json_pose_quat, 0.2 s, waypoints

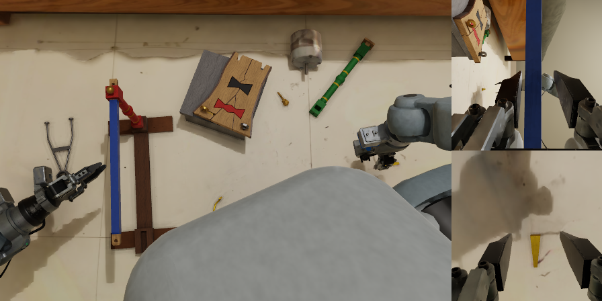R 122 -457 103, -13 -3 -99, 96 -26 -12, 48. L 358 215 299, 19 -98 2, 0 2 100, 31. Camera 93 13 1203, 20 -9 -98, -41 -91 0
{"right": {"position": [0.122, -0.457, 0.103], "rotation": [0.027, -0.791, -0.608, 0.063], "gripper": 0.048}, "left": {"position": [0.358, 0.215, 0.299], "rotation": [0.710, 0.698, 0.069, 0.066], "gripper": 0.031}}

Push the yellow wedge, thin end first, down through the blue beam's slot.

{"right": {"position": [0.121, -0.457, 0.094], "rotation": [-0.009, -0.792, -0.604, 0.088], "gripper": 0.047}, "left": {"rotation": [0.711, 0.697, 0.068, 0.066]}}
